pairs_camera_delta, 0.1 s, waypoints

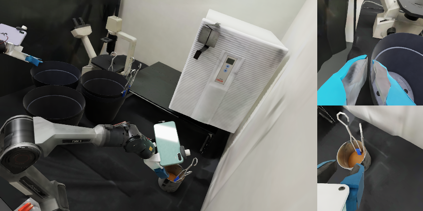R 24 243 823, 40 54 74, 15 76 -63, 41. L -607 -226 1100, 28 5 96, 91 29 -28, 2. Camera 775, 28 -79 -55

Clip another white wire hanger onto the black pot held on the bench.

R: position x=+35 y=+10 z=-10 rotation rx=-0.8 ry=+6.2 rz=+2.9 grip=+1 | L: position x=+0 y=+5 z=+2 rotation rx=-0.2 ry=+0.0 rz=+0.8 grip=-2
